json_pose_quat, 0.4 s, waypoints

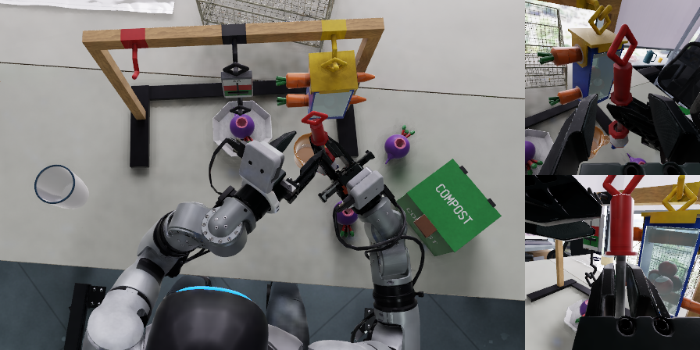R 331 -105 208, 69 69 24, 69 -72 8, 8. L 306 -82 248, 80 -58 -15, -53 -81 24, 46. Camera 86 -43 927, 24 2 -97, 10 -100 0
{"right": {"position": [0.331, -0.105, 0.208], "rotation": [0.270, -0.560, -0.261, -0.739], "gripper": 0.008}, "left": {"position": [0.306, -0.082, 0.248], "rotation": [0.274, 0.745, -0.141, 0.591], "gripper": 0.046}}

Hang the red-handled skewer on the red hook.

{"right": {"position": [0.331, -0.104, 0.208], "rotation": [0.270, -0.560, -0.261, -0.738], "gripper": 0.000}, "left": {"position": [0.337, -0.106, 0.242], "rotation": [0.273, 0.750, -0.131, 0.588], "gripper": 0.045}}
